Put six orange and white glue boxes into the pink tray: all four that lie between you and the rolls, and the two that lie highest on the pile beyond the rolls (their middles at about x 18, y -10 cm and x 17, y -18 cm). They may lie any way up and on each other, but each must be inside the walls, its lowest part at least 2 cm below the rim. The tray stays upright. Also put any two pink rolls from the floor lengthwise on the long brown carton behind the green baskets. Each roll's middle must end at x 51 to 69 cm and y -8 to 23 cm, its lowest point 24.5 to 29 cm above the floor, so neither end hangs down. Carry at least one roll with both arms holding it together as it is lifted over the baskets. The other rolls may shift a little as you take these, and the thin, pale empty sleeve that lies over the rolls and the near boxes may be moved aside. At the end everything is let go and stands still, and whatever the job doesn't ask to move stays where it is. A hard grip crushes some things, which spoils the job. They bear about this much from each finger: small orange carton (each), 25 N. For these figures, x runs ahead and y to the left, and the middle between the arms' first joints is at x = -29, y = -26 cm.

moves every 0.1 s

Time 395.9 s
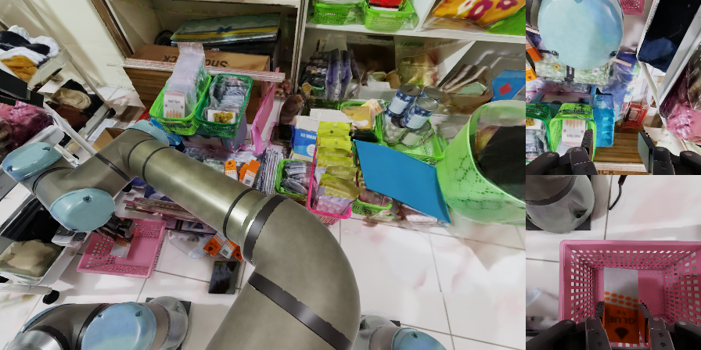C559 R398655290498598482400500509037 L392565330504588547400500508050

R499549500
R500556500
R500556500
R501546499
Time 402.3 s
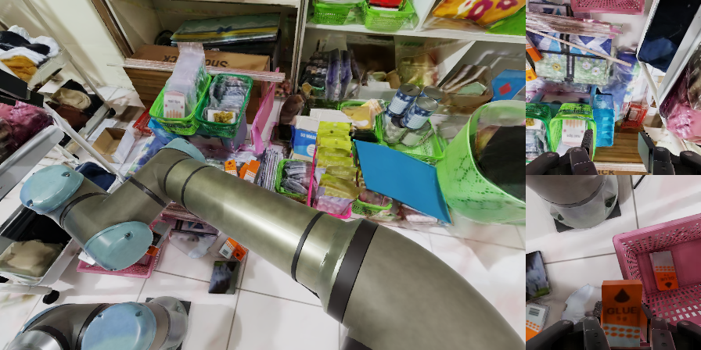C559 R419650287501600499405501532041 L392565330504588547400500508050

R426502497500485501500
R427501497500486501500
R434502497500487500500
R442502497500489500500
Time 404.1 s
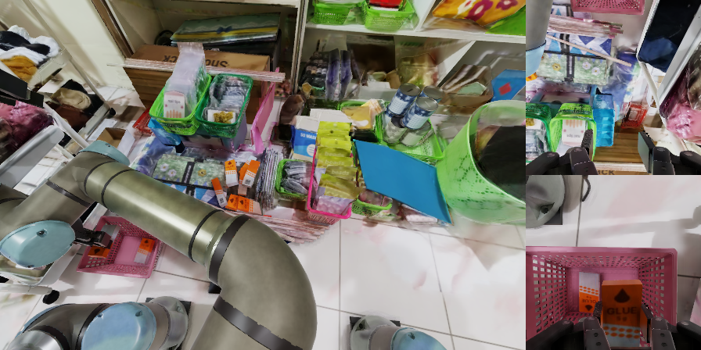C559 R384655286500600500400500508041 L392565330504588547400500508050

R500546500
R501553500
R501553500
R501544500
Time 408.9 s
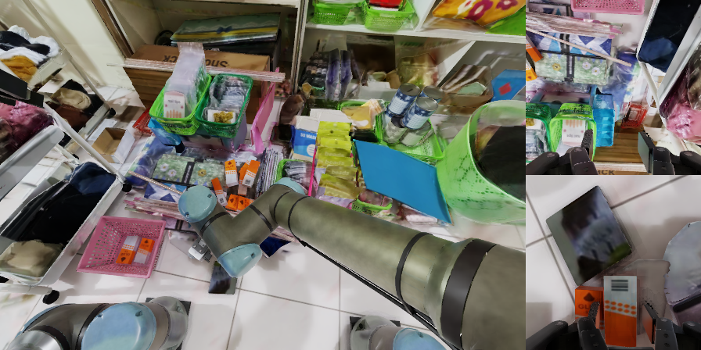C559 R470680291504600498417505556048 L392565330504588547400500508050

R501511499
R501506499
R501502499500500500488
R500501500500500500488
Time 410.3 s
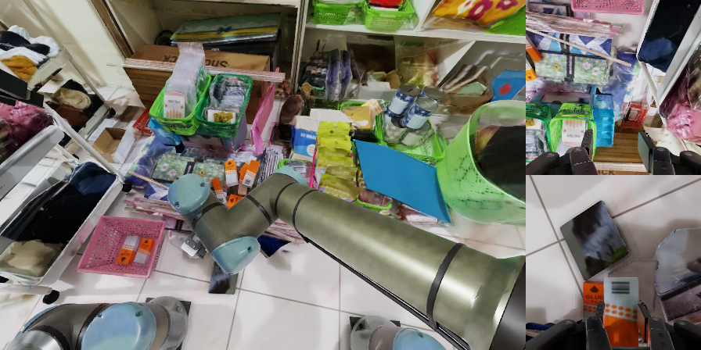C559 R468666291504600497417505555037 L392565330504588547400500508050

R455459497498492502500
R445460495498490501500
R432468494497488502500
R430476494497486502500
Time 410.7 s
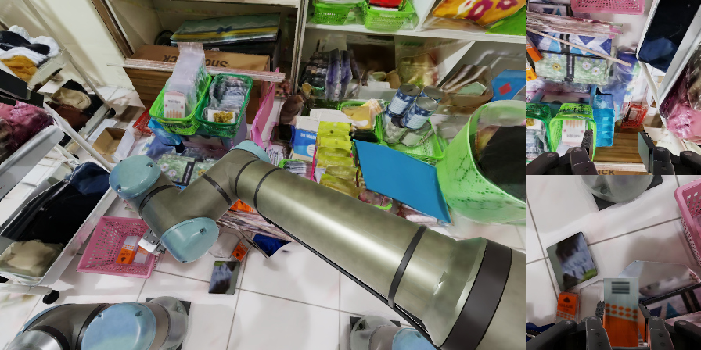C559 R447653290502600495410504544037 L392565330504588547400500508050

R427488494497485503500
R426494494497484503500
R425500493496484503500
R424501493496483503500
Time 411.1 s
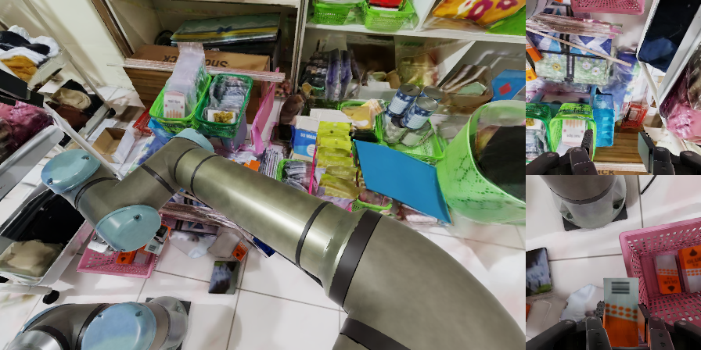C559 R420651289500600491403502525037 L392565330504588547400500508050

R431501494497485502500
R439500495497487502500
R457500496498491501500
R469500496498493501500
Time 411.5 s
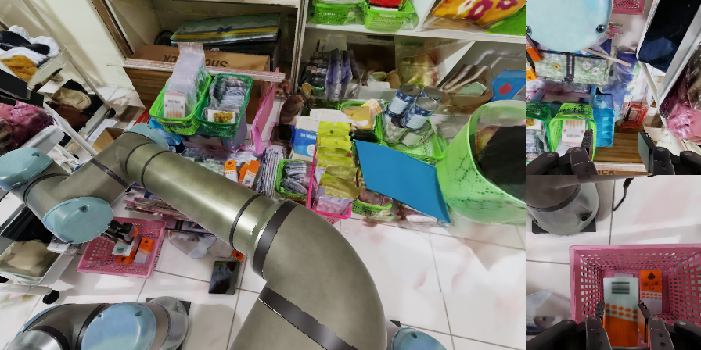C559 R400651287499599487401500511037 L392565330504588547400500508050

R486501497499497500500
R494500499
hold
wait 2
R500509500
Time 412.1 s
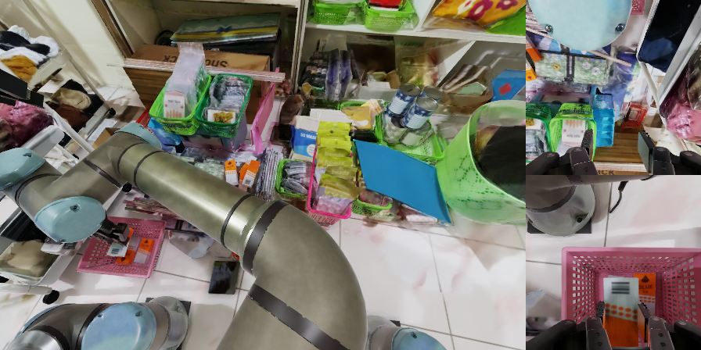C559 R397651287499599487400500509037 L392565330504588547400500508050

R500518500
R500534500
R500542499
R501548499
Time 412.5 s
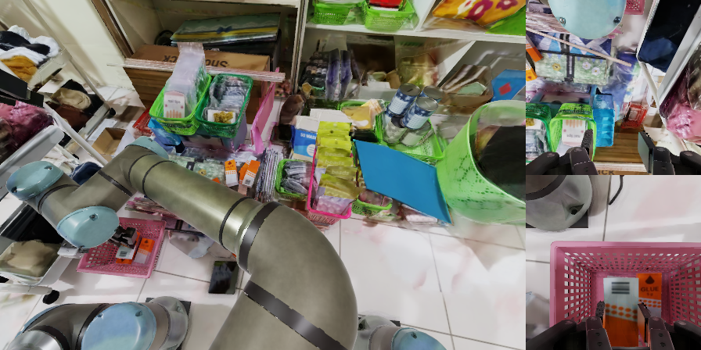C559 R397663287499599487400500509037 L392565330504588547400500508050

R501547500
R501538500
R500530500
R500520500
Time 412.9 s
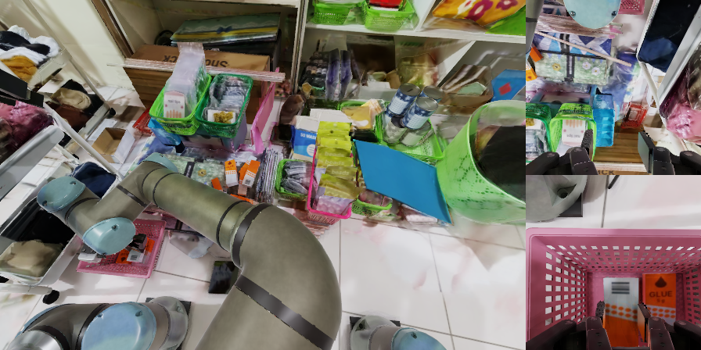C559 R397676287499599487400500509037 L392565330504588547400500508050

R500518500
R501510500
R501506499
R501501500500499500508
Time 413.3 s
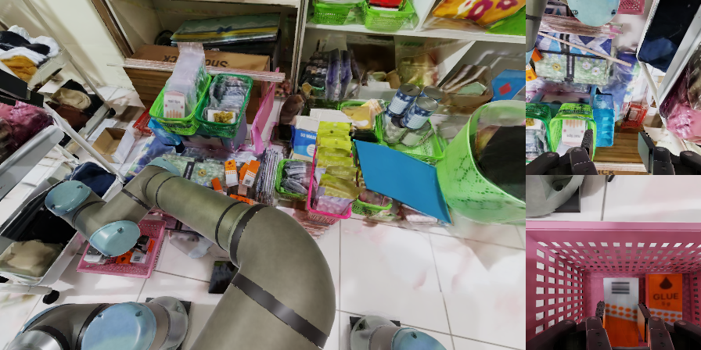C559 R397679287499599486400500509037 L392565330504588547400500508050

R500500500500500500508
R500500500500500500507
hold
hold
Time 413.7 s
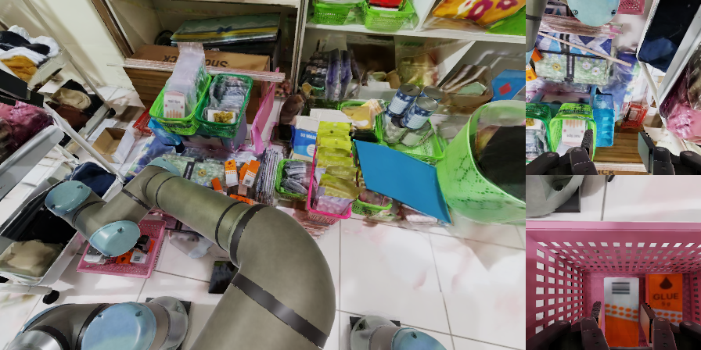C559 R397679287499599486400500509044 L392565330504588547400500508050

hold
R500490500
R500480500
R500459500
R500445500
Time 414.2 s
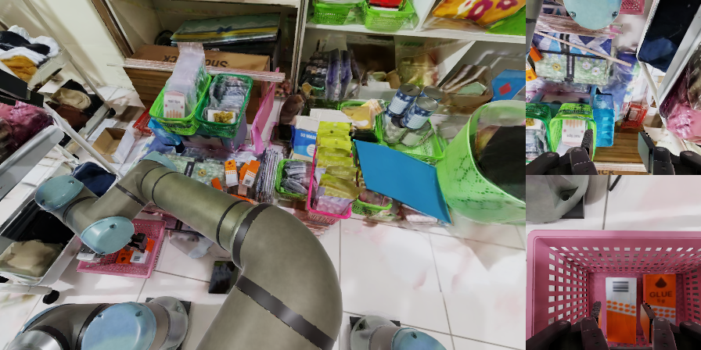C559 R398671287500599486400501509044 L392565330504588547400500508050

R519445499503503500500
R538454498505507499500
R561475498507511497506
R568489498507513496506
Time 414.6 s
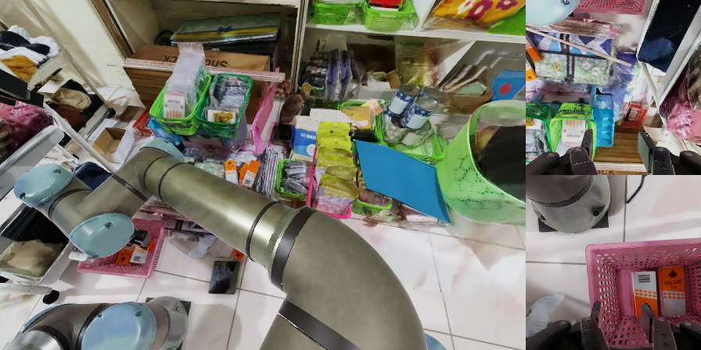C559 R412657286501600492402502517047 L392565330504588547400500508050

R574501497507514496506
R573501497508514497500
R573501498508514497500
R573501497508514496500
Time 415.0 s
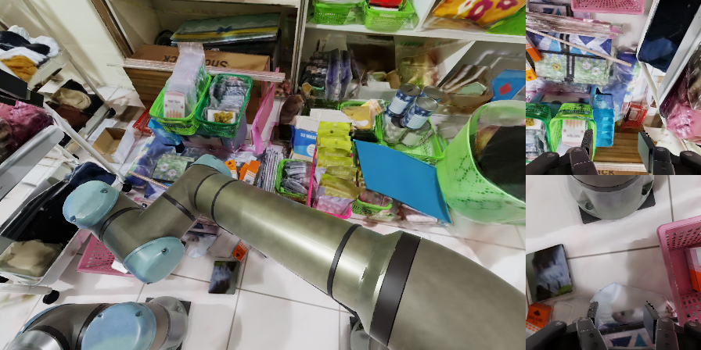C559 R439658284505600501406505535050 L392565330504588547400500508050

R573501497508514496500
R573502497508513496500
R566502498507512497500
R559501498506511497500
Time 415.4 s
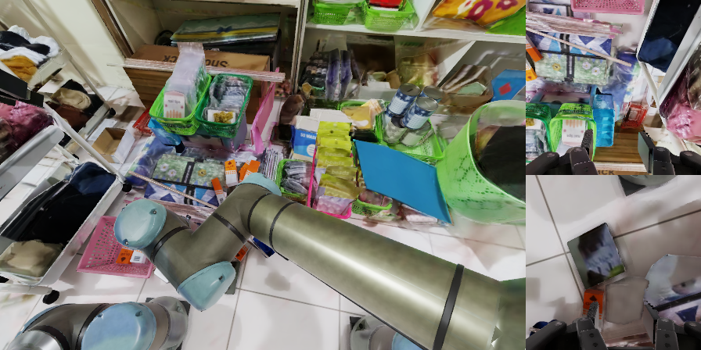C559 R464659283511599509413505550050 L392565330504588547400500508050

R541500499505508498500
R529500499504506499500
R513500500502503500500
R506499500
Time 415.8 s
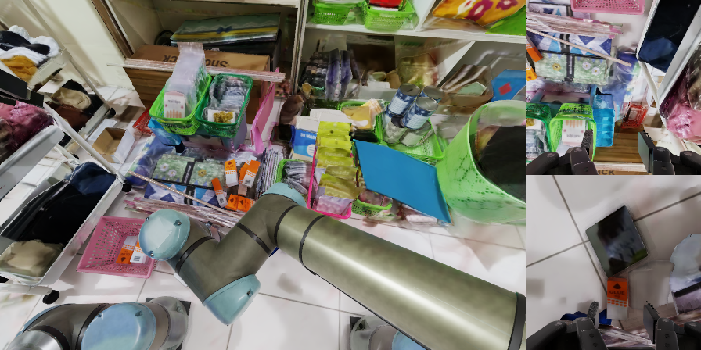C559 R474659282513598512417504555050 L392565330504588547400500508050

hold
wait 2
R501508502
R503517503
R506535504501500502500
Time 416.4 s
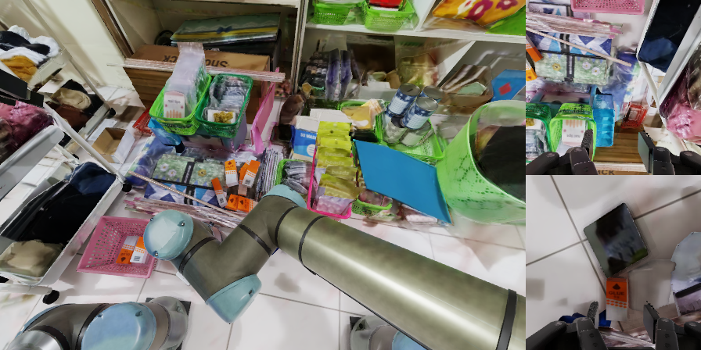C559 R475663283513598512417504556050 L392565330504588547400500508050

R508545505502499503500
R508549505
R506545505
R504533504
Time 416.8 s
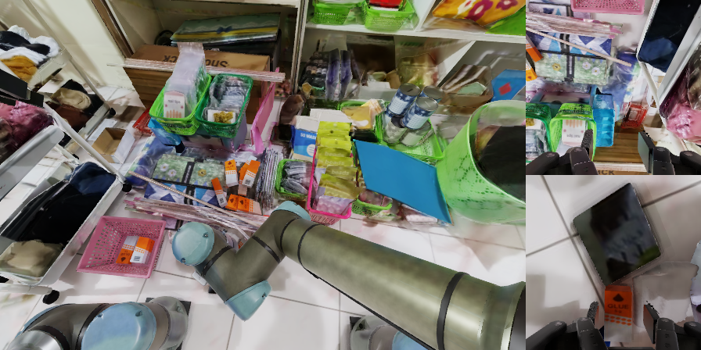C559 R477679285510598514417501555050 L392565330504588547400500508050

R503524503
R502516502
R502515501
R501509501
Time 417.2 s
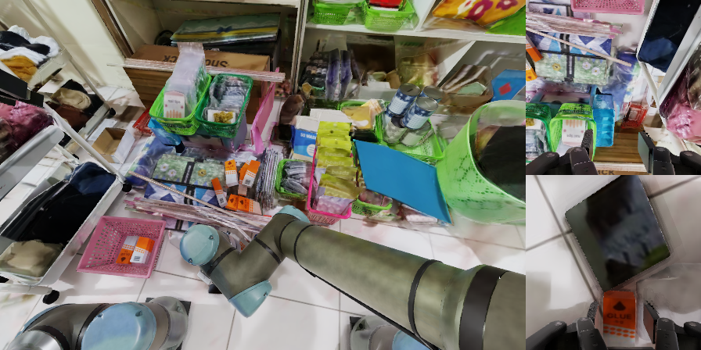C559 R477685286510598514417501555050 L392565330504588547400500508050

R501506500
R501502500500500500485
R501501500500500500485
R501501500500500500486
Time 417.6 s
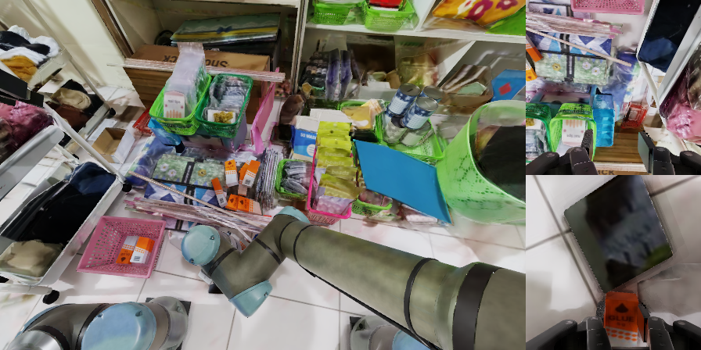C559 R478685286510598514417501555035 L392565330504588547400500508050

hold
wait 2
R500493499
R499485498
R493479490
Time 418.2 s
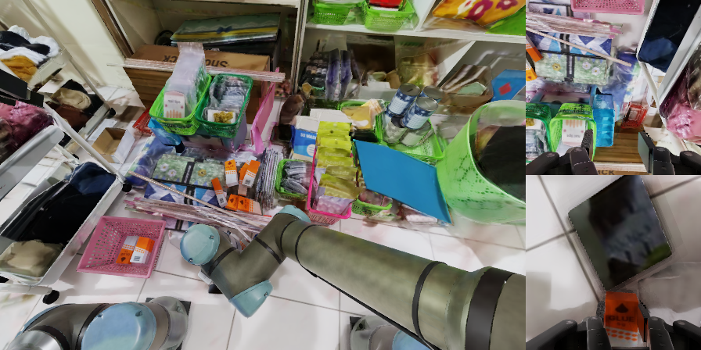C559 R478683285510598514417501555035 L392565330504588547400500508050

R487479482
R478475479
R472471483500498501500
R460461492499496501500
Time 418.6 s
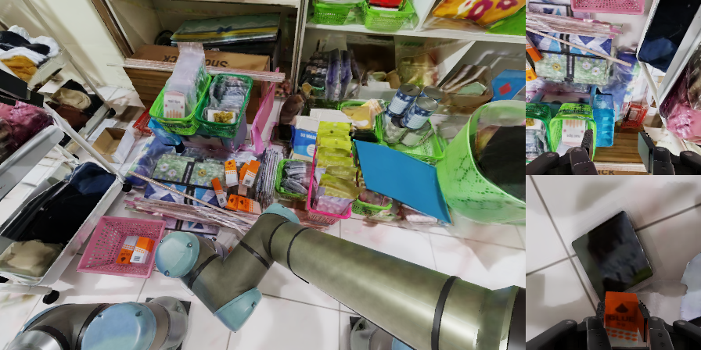C559 R470673279510599514416501554035 L392565330504588547400500508050

R453456498498494501500
R445452503498493501500
R444455503497492501500
R438463503497491501500
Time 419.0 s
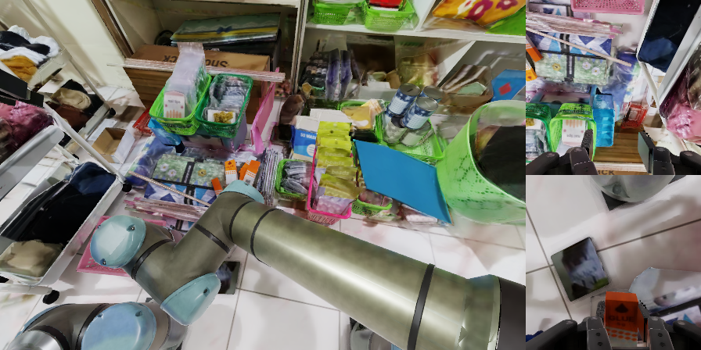C559 R451657280507599512411501546035 L392565330504588547400500508050

R433471503496490501500
R429485503496488502500
R427492504496487502500
R427498503496487502500
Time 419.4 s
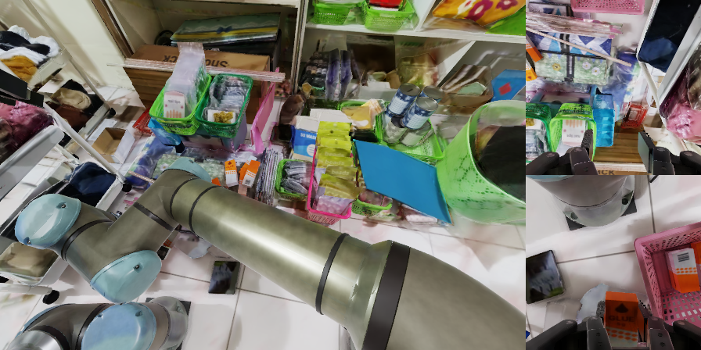C559 R425651282504600508406501533035 L392565330504588547400500508050

R426499503496487501500
R427500503496487501500
R426501503496487501500
R434501502496489501500
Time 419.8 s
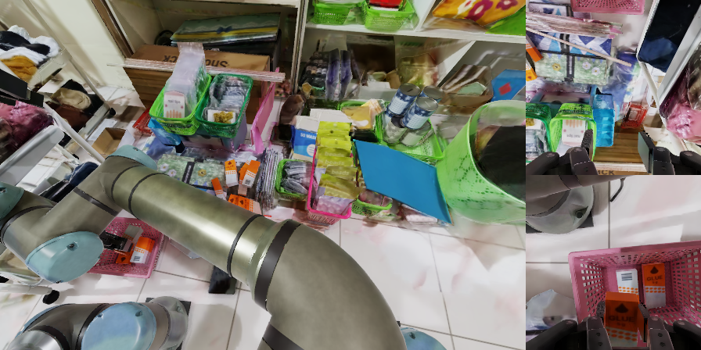C559 R399651284501600503401501517035 L392565330504588547400500508050

R442501502496490501500
R460501501498493501500
R471501501498495501500
R487501499
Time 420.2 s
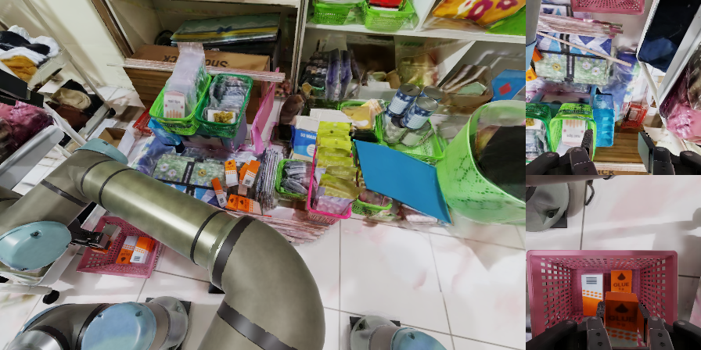C559 R384651285500600500400500509035 L392565330504588547400500508050

R494500499
hold
hold
hold
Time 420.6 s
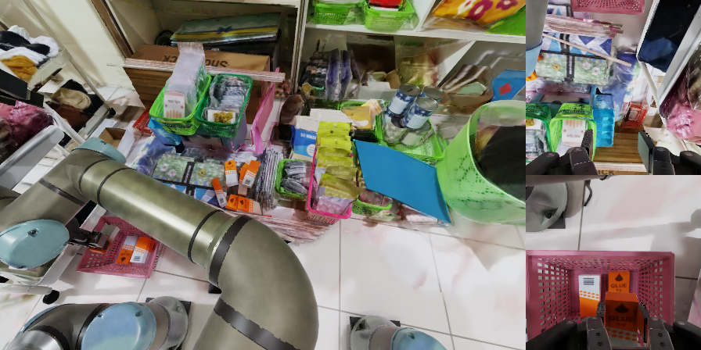C559 R384651285500600499400500509035 L392565330504588547400500508050

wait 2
R499511499
R499522499
R500540499
R500552500
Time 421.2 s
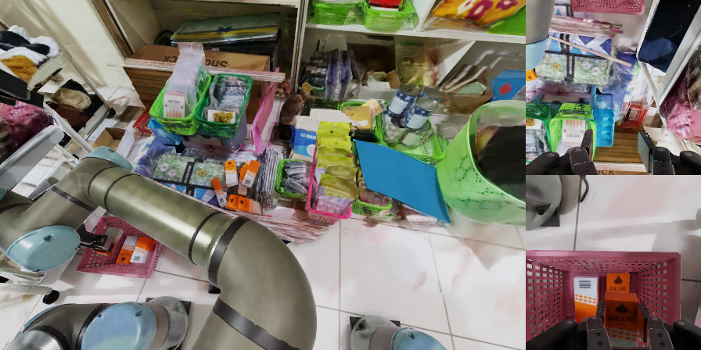C559 R383660284500600500400500508035 L392565330504588547400500508050

R501550500
R500542500
R501529500
R500524500
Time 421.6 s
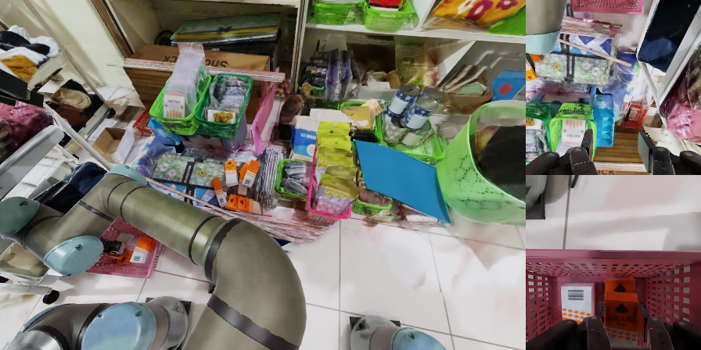C559 R383673284500600500400500508035 L392565330504588547400500508050

R501513500
R501508500
R501503500500500500508
R500502500500500500508
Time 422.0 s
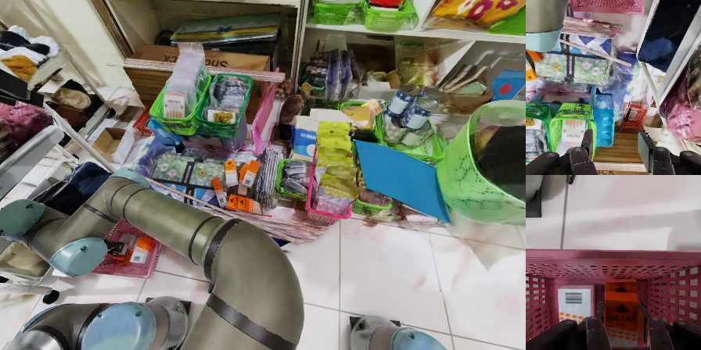C559 R384676284500600500400500508036 L392565330504588547400500508050

R500501500500500500507
hold
hold
hold
R500491500
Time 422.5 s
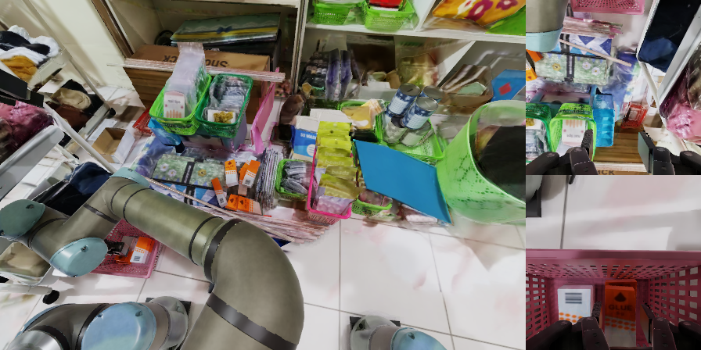C559 R384676284500600500400500508043 L392565330504588547400500508050

R500480500
R502459500
R504445501
R527450502502494495500
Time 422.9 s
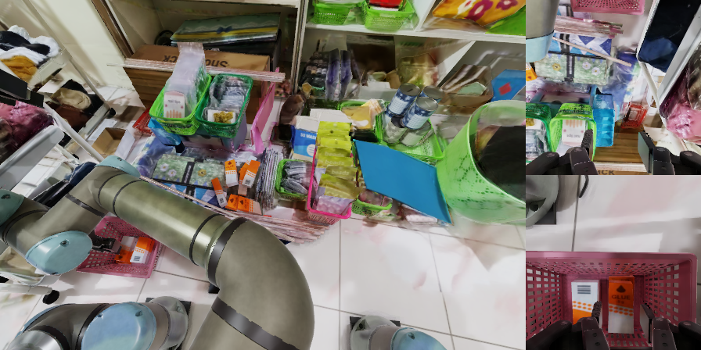C559 R385662284501600500400501508043 L392565330504588547400500508050

R549464503504488491500
R569481504506483487500
R572488504506483487500
R574494505506482487500
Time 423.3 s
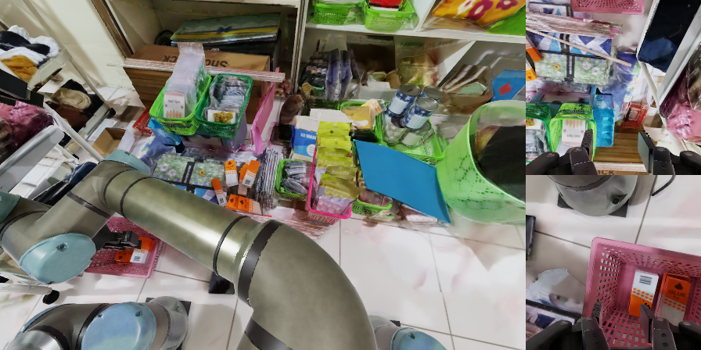C559 R408655285516598508402516488043 L392565330504588547400500508050

R574495504505482487500
R574497505506481486485
R574498505506481485485
R574500505507479484486
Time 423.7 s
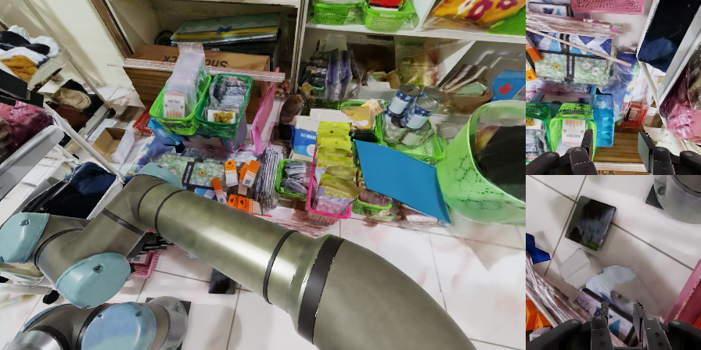C559 R436654286530593520412535467028 L392565330504588547400500508050

R574501504507479484500
R573502504507479484500
R573502504507479484500
R565501504506481486500
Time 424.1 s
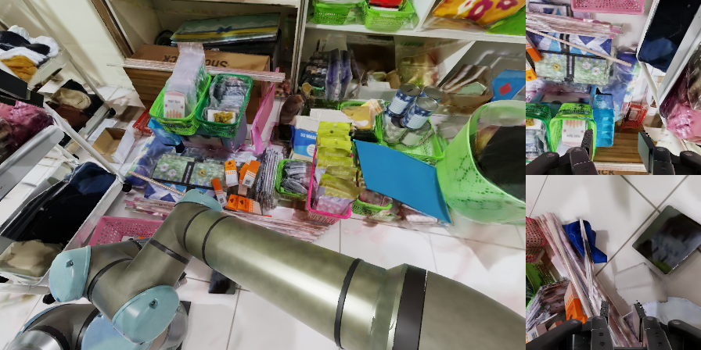C559 R462655287541584537433555450028 L392565330504588547400500508050

R558501503505483487500
R541500502503488491500
R530500502503491493500
R513499502502496497500
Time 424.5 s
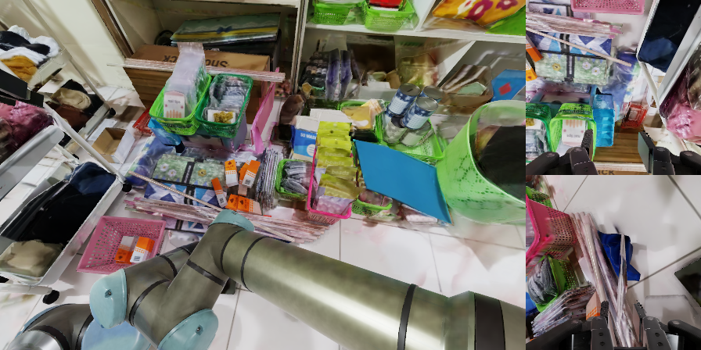C559 R477656288544577547448564444028 L392565330504588547400500508050

R506500501
hold
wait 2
R503509503
R506519507
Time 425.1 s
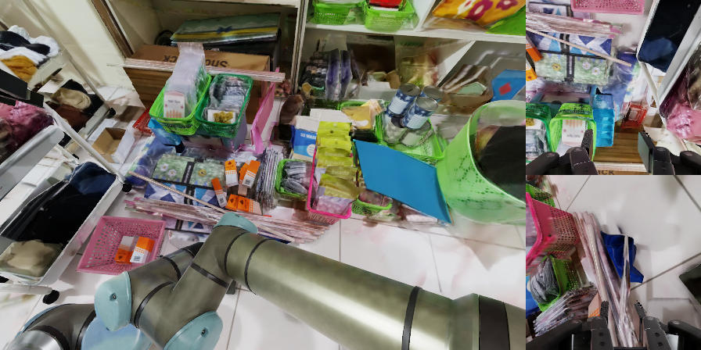C559 R478656288544576548448565444028 L392565330504588547400500508050

R512532514
R515538518
R515533517
R512524513
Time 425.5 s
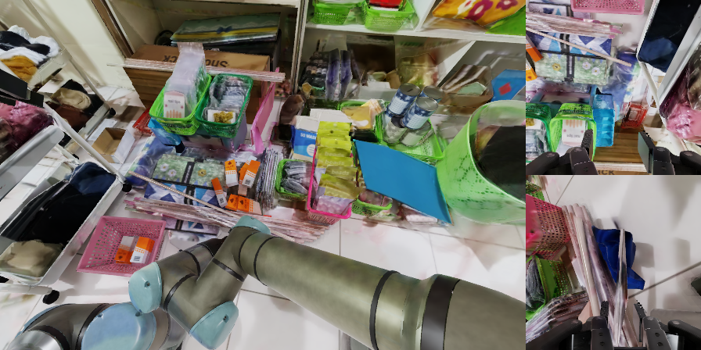C559 R483669294544576547448565444028 L392565330504588547400500508050

R509514509
R508512508
R505507505
R502505503
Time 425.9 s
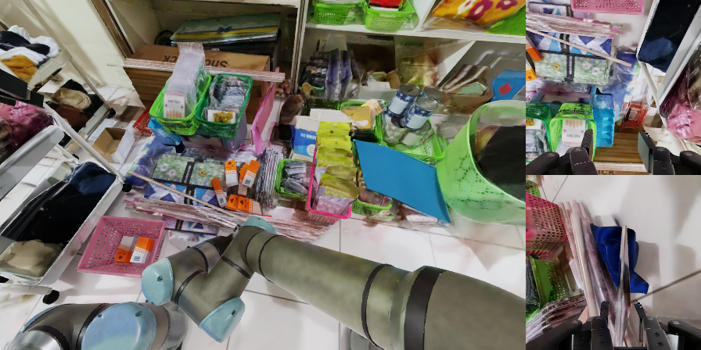C559 R485673296544576547448565444028 L392565330504588547400500508050

R501501501500501500472
R501501501500501500472
R501500501500501500473
R500500501500500500488
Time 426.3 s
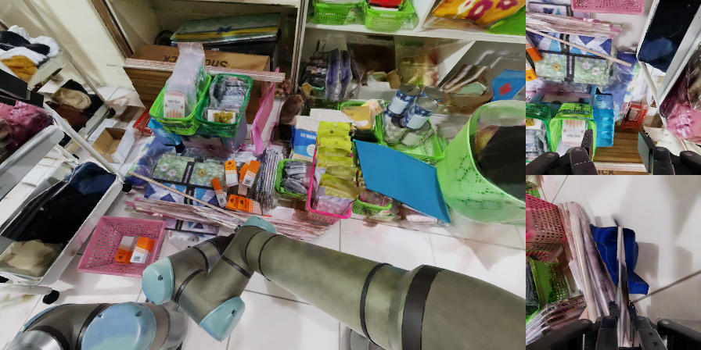C559 R485673296544576547448565444012 L392565330504588547400500508050

R500500501500500500488
R500500500500500500488
hold
hold
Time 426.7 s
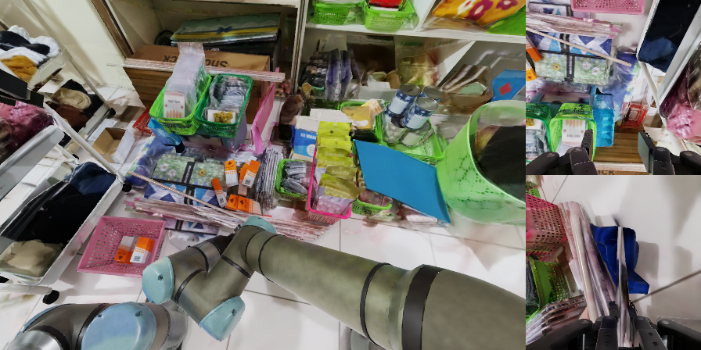C559 R485673296544576547448565444012 L392565330504588547400500508050

R499490499
R498479498
R498469493499499501490
R500466489
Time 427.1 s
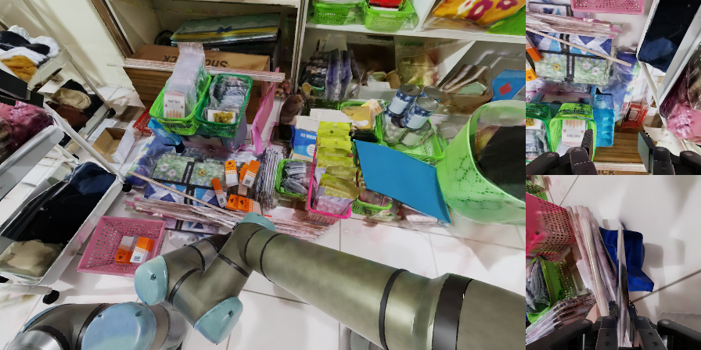C559 R485666295544577547448564443012 L392565330504588547400500508050

R507479470496494501490
R513491455493490502490
R520504437490486502490
R521504433490486503490
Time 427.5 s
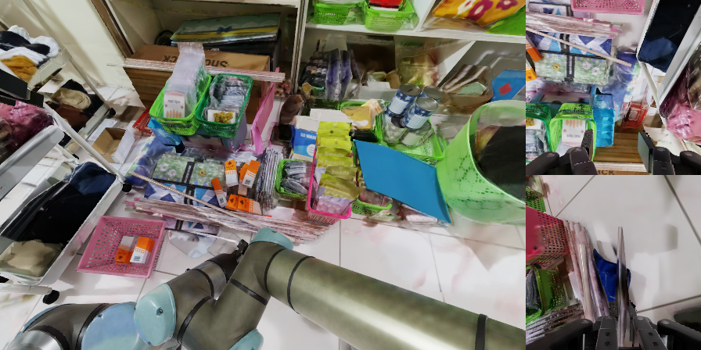C559 R490663278537582544454557432012 L392565330504588547400500508050

R523506429490486502490
R523506430490486503490
R521513437490487502490
R519519444491488502490
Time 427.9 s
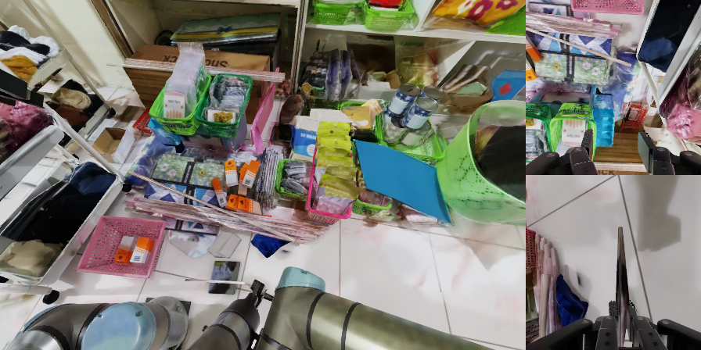C559 R498666254527588539465547419012 L392565330504588547400500508050

R513531462494491502490
R510539475496494502490
R506537489498497501490
R504529493
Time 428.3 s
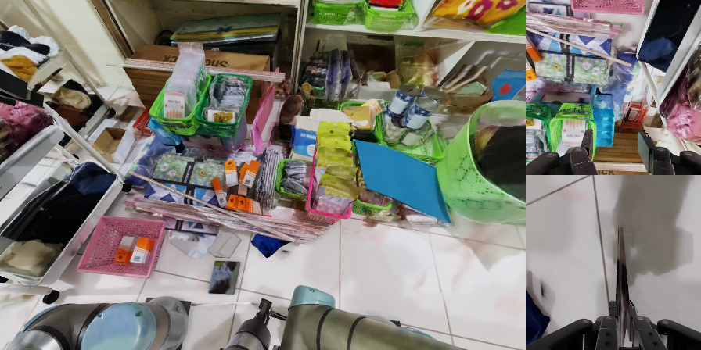C559 R501679245523590536470542414012 L392565330504588547400500508050

R502520497
R501517498
R501510499
R500505499
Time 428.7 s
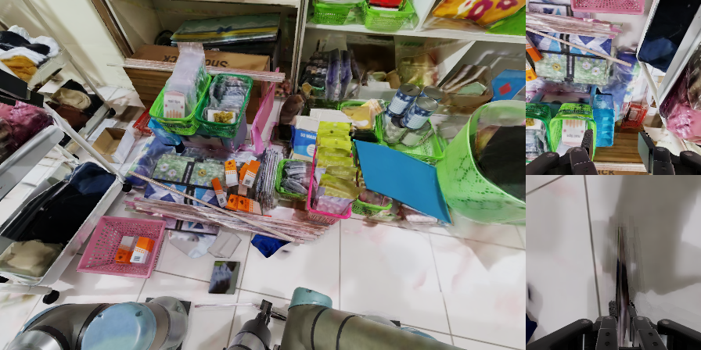C559 R501684245523590536471542414012 L392565330504588547400500508050

R500501499500499500514
R500500499500499500512
R500500499500500500512
hold
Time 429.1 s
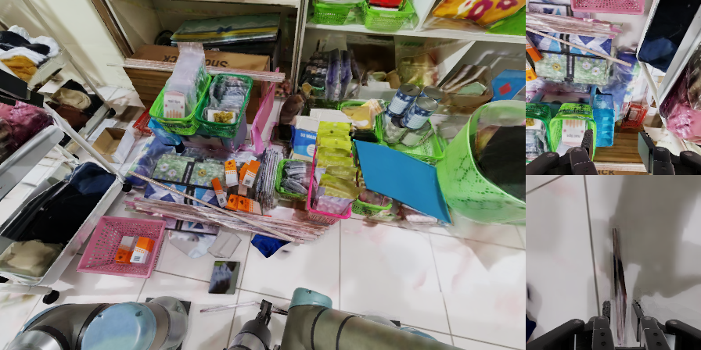C559 R501684245523590536471542414024 L392565330504588547400500508050

hold
hold
hold
R498490496 L507506503498499499500
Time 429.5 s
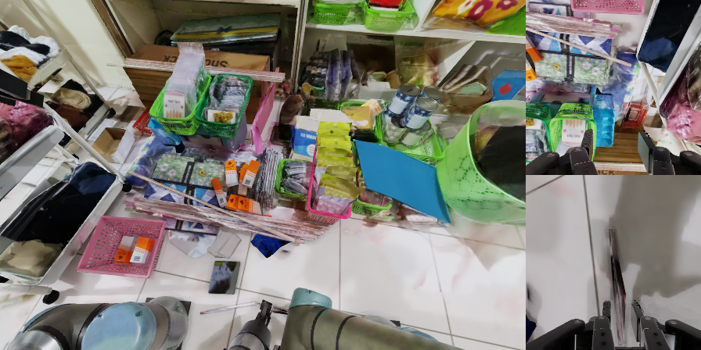C559 R501684244523590536471542414024 L392565330504588547400500508050

R495480492 L515511505496499499500
R499465492498499501500 L530523510493497498500
R505458494496499502500 L539530513491497498500
R526455508490497506500 L549539517489496497500
